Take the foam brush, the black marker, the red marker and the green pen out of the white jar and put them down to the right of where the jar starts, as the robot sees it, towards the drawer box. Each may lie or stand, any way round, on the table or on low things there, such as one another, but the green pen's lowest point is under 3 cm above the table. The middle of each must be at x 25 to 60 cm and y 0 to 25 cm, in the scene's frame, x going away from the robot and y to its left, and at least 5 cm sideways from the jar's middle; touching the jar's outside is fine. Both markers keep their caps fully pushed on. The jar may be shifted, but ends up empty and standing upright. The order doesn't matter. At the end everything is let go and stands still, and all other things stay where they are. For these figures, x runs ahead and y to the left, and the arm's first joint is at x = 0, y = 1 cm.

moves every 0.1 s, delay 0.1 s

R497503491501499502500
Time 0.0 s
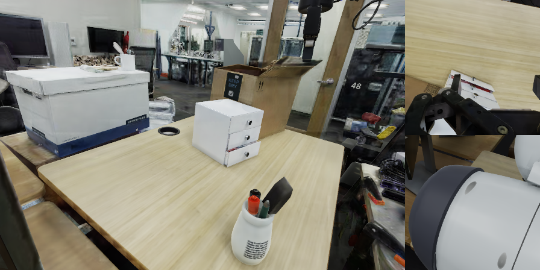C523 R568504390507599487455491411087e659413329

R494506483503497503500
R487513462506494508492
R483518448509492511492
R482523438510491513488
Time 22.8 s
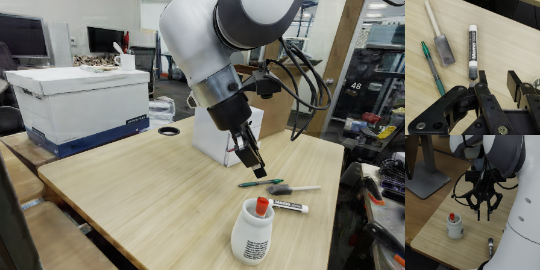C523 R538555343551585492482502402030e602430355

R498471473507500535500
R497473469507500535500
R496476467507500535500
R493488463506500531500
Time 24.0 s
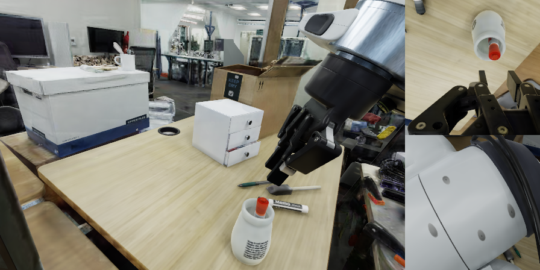C523 R531540317466594510480504402030e647415313

hold
R499507499498500500500
R498514499496500500500
R497525500495500500500
R497530500495500500500
R498526499
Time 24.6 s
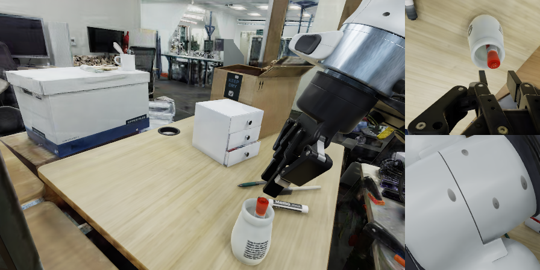C523 R531547317467594505480499402030e639415317

R499520499
R500512499
R500508498
R500504500500500500469
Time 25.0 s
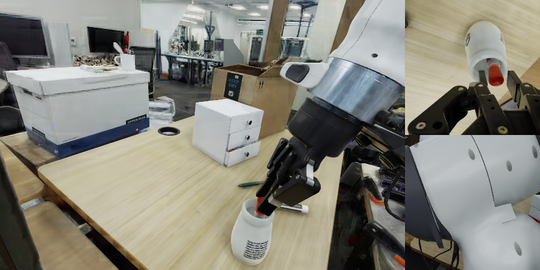C523 R530554317467594504480497402030e630415323

R500501500500500500469
R500500499500500500472
R500500499500500500481
R500500500500500500482
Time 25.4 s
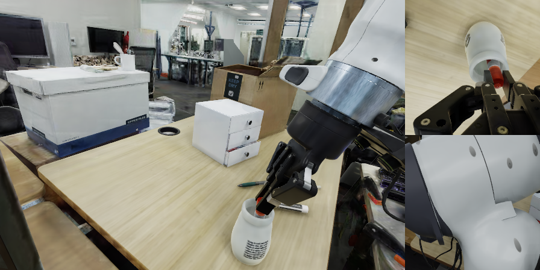C523 R530555317467594504480497402017e629415323

R500500500500501500482
hold
hold
hold
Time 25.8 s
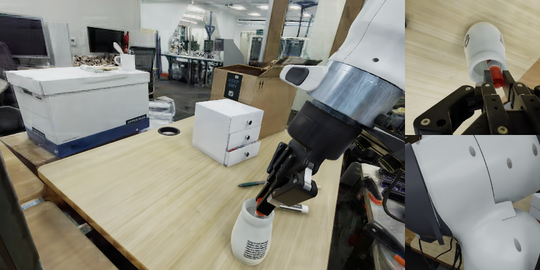C523 R530555316467594504480497402017e629415323

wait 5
R500492501
R500485502
R500465503
R500450504
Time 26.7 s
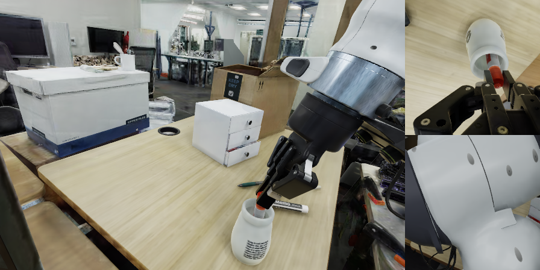C523 R530553317467594504479497402017e632415322

R500437503e563501482
R502434501
R504461509497499488490
R504484516495499478490
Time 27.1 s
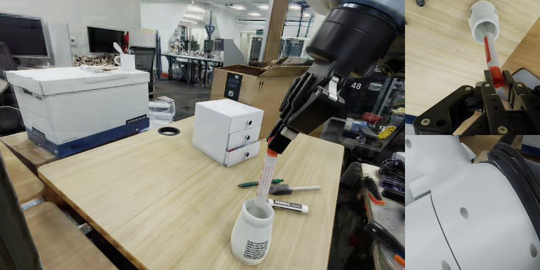C523 R530527318468595504479497402017e652415316

R499517523493500468490
R498537525492500464490
R500550522492500462490
R498544524493500464490
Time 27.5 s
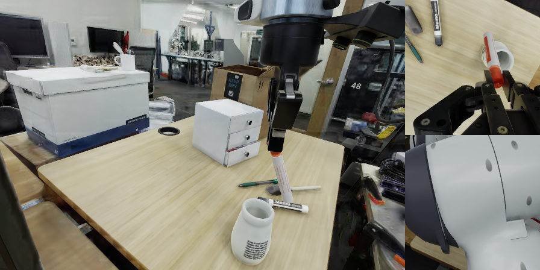C523 R533535327514599493478497403017e630416330

R500541523494500464490
R500542523493500464490
R499544524493499463490
R498541523494499465490
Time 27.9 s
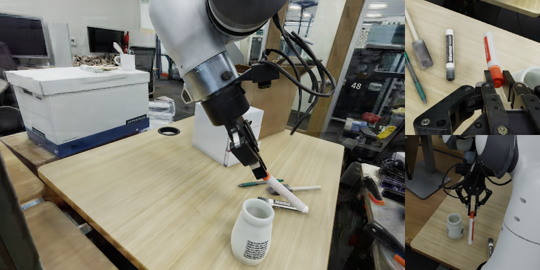C523 R535554336562577483476497403017e594436356

R496524514497499478490
R497527513497499481490
R500528515497499480490
R500534513497500482490
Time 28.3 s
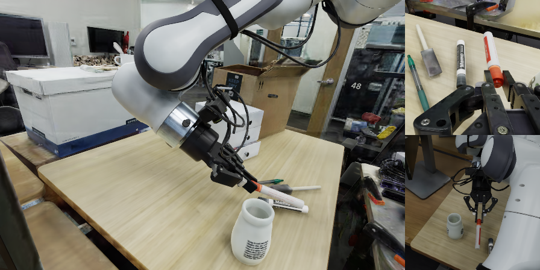C523 R535565342585549479476499403017e575466361

R498535507499500491490
R497518504500499498490
R499513503
R503519502
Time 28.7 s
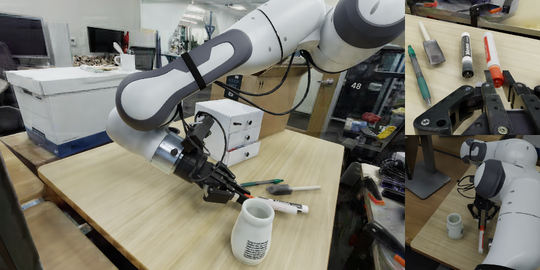C523 R534576344590538477476500403017e569487358

R502510502501499499514
R499502502501499500513
R501501501501499499513
R503504501500499499506
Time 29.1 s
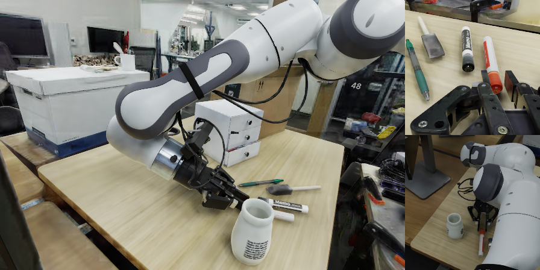C523 R534579345590537477476500403027e569491358

R502504501
R502504501
R501503501
hold
